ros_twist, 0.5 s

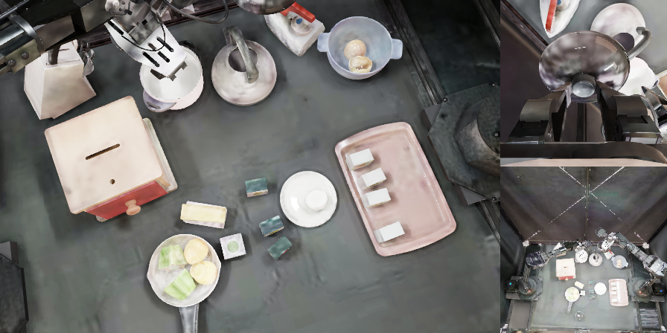R 321 -153 213, 20 27 -94, -81 58 0, 27. L 289 44 93, 11 -17 -98, 87 49 2, 35. Camera -94 -8 709, 25 -6 -97, -30 -95 -2

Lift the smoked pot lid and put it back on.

right_twist: {linear: {x: 0.000, y: 0.000, z: 0.002}, angular: {x: 0.00, y: 0.00, z: 0.00}}
right_gripper: {position: 0.016}
left_twist: {linear: {x: 0.001, y: 0.000, z: 0.000}, angular: {x: 0.00, y: 0.00, z: 0.00}}
left_gripper: {position: 0.024}
